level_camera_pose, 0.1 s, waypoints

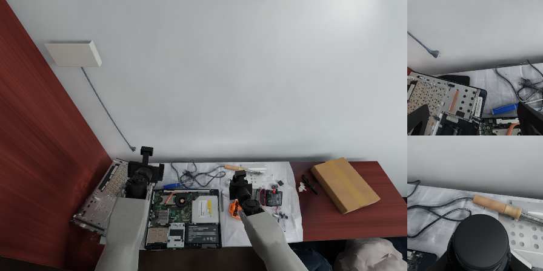R 150 880 436, -15 50 85, 99 0 17, 35. L -228 730 433, -8 62 78, 99 17 -3, 89. Base. Camera 1010, 0 78 63, 100 0 0
R538720359485550585599500517035 L443683358492562578599517497089 B500500500

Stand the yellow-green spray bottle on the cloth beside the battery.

R537719358485549586598500517025
